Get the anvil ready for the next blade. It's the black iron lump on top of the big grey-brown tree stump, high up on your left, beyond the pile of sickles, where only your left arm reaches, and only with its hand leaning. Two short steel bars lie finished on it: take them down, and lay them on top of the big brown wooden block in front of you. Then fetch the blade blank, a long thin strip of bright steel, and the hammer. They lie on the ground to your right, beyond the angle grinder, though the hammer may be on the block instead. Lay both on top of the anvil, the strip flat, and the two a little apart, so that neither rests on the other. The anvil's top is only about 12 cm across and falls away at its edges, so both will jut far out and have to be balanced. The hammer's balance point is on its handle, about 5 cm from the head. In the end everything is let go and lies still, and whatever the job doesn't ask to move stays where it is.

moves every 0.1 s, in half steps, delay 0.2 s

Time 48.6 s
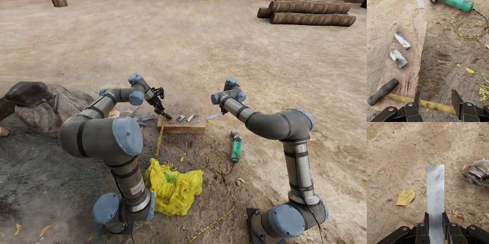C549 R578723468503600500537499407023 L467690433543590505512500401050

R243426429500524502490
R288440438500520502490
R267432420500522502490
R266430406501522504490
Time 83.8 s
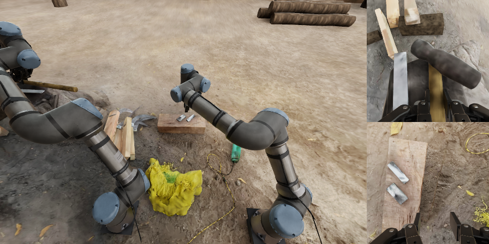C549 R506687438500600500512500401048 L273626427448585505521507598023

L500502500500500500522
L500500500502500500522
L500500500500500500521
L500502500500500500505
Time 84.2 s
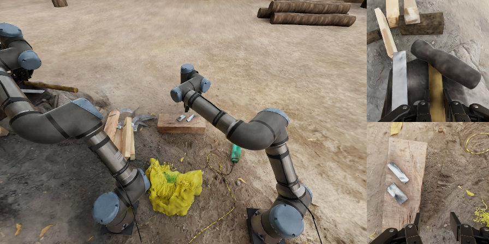C549 R506687438500600500512500401048 L273626427448585505521506598039

L500504500
hold
L502502500
L502502500
L502490500
L502480500
L506468499
L508466498
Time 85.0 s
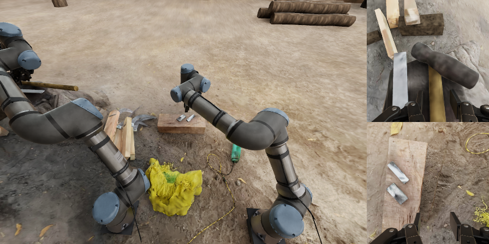C549 R506687438500600500512500401048 L273625427448585506520506598044

L514466499
L518466498
L524470498
L528472497
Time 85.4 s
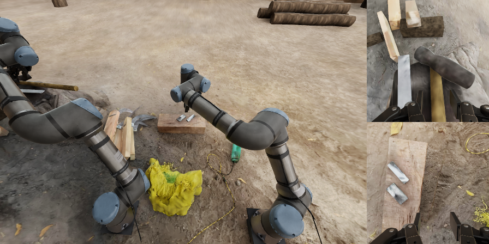C549 R506687438500600500512500401048 L274620427448585506520506598044

L532476496
L535474493
L537472493
L537472493
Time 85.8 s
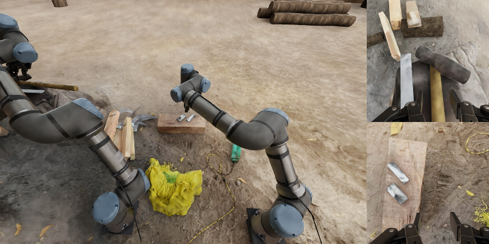C549 R506687438500600500512500401048 L277617426448585505520506598044

L535478493
L533480494
L524486496
L516492498
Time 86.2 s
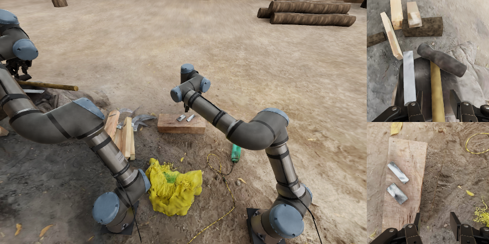C549 R506687438500600500512500401048 L281613425448585505520506598044

L510496499
L506500500
L504500501
L504500501
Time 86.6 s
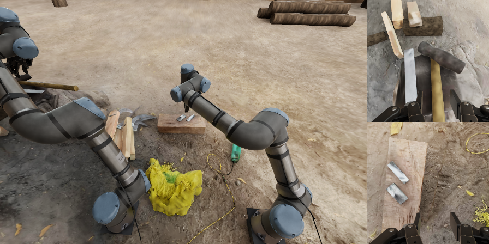C549 R506687438500600500512500401048 L283612425448585505520506598044

hold
hold
hold
hold
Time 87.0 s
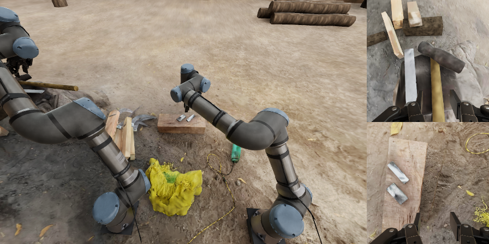C549 R506687438500600500512500401048 L283612425448585505520506598044

hold
hold
hold
hold
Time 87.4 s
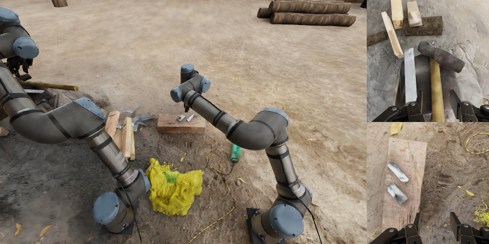C549 R506687438500600500512500401048 L284612425448585505520506598044

hold
hold
hold
hold
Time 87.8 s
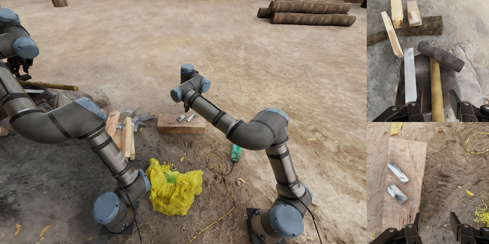C549 R506687438500600500512500401048 L284612425448585505521506598044

done
